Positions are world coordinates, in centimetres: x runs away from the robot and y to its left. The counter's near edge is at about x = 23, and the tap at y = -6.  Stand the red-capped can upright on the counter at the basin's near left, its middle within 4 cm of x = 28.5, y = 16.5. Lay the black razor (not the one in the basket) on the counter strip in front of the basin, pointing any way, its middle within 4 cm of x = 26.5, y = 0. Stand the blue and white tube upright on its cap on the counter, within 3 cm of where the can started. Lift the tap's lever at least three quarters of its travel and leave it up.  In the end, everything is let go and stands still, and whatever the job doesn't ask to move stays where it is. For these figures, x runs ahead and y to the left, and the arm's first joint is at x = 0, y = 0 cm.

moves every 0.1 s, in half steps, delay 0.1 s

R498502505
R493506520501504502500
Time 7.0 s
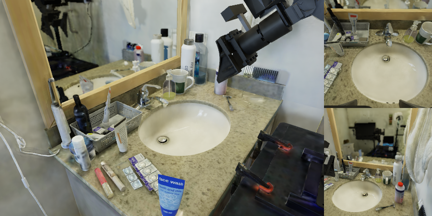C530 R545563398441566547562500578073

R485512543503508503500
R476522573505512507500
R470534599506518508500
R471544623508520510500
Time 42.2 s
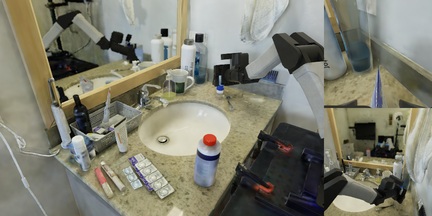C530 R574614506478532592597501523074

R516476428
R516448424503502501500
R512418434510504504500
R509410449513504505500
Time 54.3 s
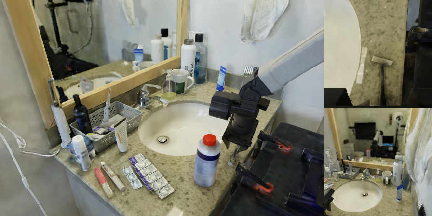C530 R556621386516585550584515448028

R436446566534468514500
R431454574540460507500
R430456581542458506500
R432460585545456503500
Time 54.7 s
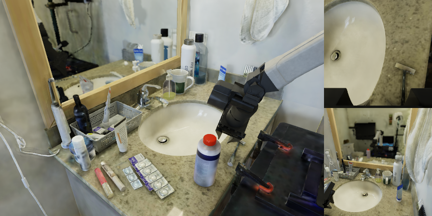C530 R549616393503578562589526464028

R435466584543456499500
R439472582544454497500
R438468580544454497500
R436464581545454499500
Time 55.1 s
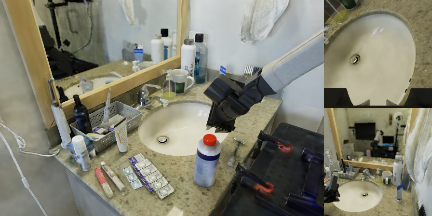C530 R541614404489566574595529488028

R434460580546454500500
R428458578544452501500
R427458574544450501500
R426456572545448503500
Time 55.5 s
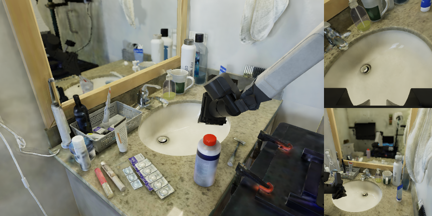C530 R535613415475552582596526512028

R425454570545448503500
R426452568546448502500
R425448568546448502500
R421442570547448504500
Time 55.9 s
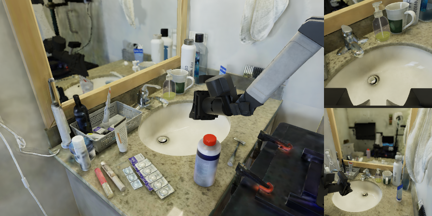C530 R528613425459540582591519536028

R415432572550446505500
R415430572551446507500
R418436567550446505500
R418444563542458506500
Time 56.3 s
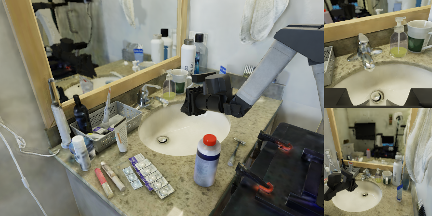C530 R519611436442527577581510558028

R424452556533468506500
R431456548525478507500
R443462541520484507500
R457468533516490506500
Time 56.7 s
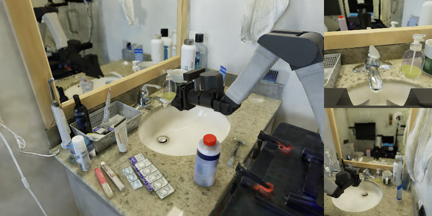C530 R510608444432517571573503569028

R467476531511492506500
R472478527509494505500
R474478526509496505500
R478478525509496505500
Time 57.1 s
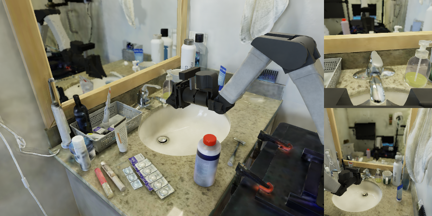C530 R506607448430514570571502570028

R479482522508496503500
R479484522508496503500
R479484522505496502500
R482484519505496502500
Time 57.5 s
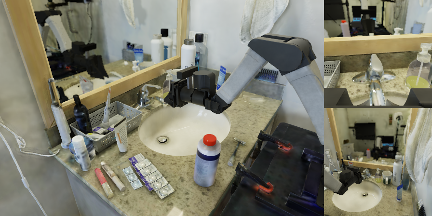C530 R503607450430512570571502571028

R486484514505496502500
R491486510
R492490508
R492488508
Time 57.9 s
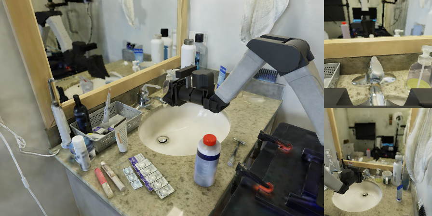C530 R502606451430511570571502571028

R493488509
R494490507
R495492504
hold
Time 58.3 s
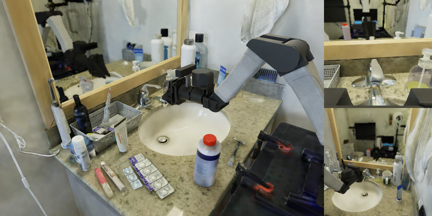C530 R502605452429510569570501572028

hold
hold
hold
R495502504500500500472
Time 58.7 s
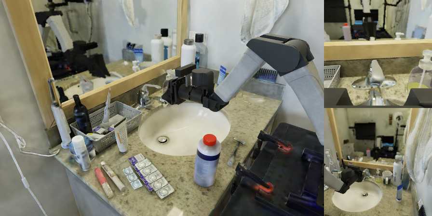C530 R501605452428510569569501572028

R492502508500500500472
R488502512500500500486
R488502514
R488502514
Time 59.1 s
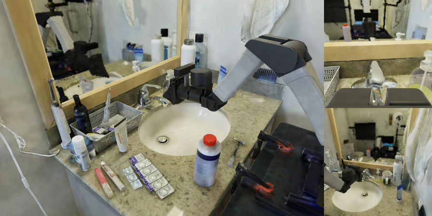C530 R500605453428509569569501572000

R490504513
R490506513
R493506509
R493504509
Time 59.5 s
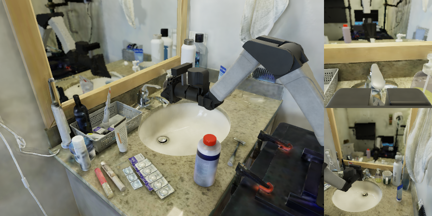C530 R498605455428509569569501572000

R493502509
R490498513
R488498514
R488500514
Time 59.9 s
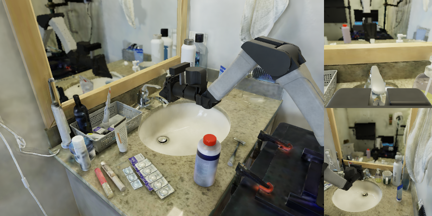C530 R496604457428509569569501572000

R493504509
R496502506
R496498506
R494492507
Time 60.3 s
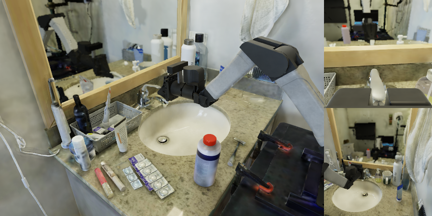C530 R494604458428509569569501572000

R492486508
R491482510
R491480510
R489476511
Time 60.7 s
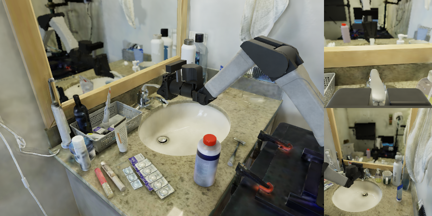C530 R494604459428511569569501572000

R489476511
R489476511
R490478508
R490480508
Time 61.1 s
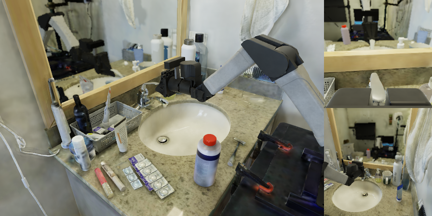C530 R492601461428511569569501572000

R492482508
R492482508
R490480508
R489480511
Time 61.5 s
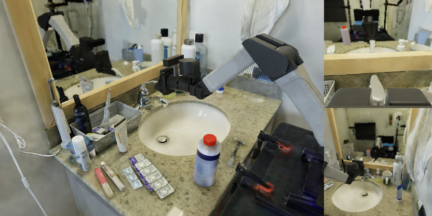C530 R491599461428511569569501572000

R489478511
R489478511
R490482508
R491482510
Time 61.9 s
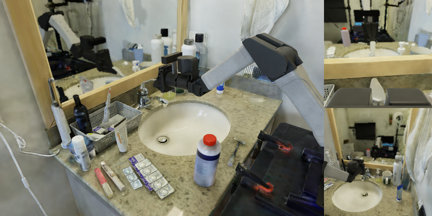C530 R489597463428511568569501573000

R491482510
R489480511
R488480512
R489480511
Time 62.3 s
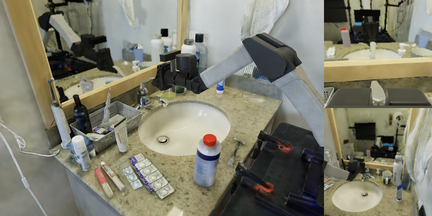C530 R488596464428512568569501573000

R500500500500500500500
R500500500500500500500
hold
hold
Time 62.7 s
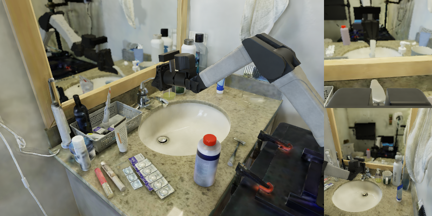C530 R488597464428514568569501573000

R521498478499500498540
R543496458497500497540
R553494450497502497540
R556460446500502500540
R548420454508502508528
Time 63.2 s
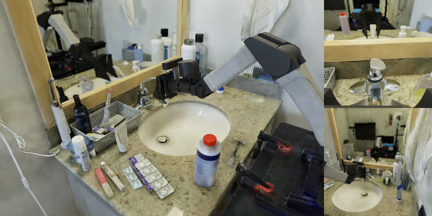C530 R495606458429524567569501573052

R547404457509502511516
R533408471512502512500
R527424476508502510500
R525444477507502506500
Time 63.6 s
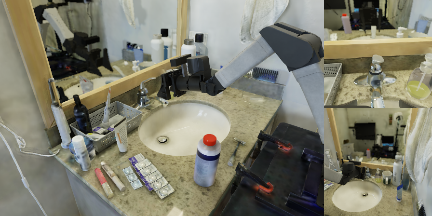C530 R501599451429523567569501573074

R529458475504502505500
R527460476
R523456482504502505500
R519454483504504505500
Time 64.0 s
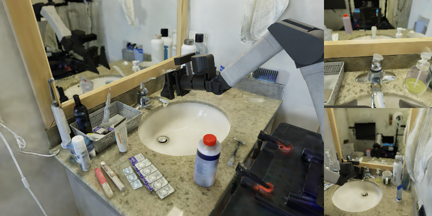C530 R505598448429524567569501573074

R517452484505504507500
R521456483504504505500
R523464484
R519468488
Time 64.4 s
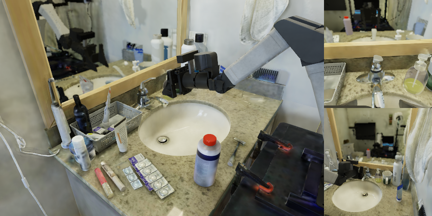C530 R506595447429523567569501573074

R513470490
R510470492
R510470494
R510472494
R510472494
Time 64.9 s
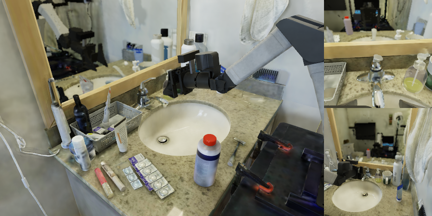C530 R507595446429524567569501573074

R509472496
R506480500
R503494501
R502504499
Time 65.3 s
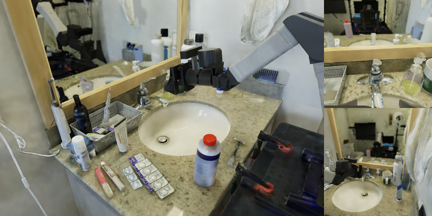C530 R508591445430521568569500572074

R502508499
R500506500
R498504501
hold
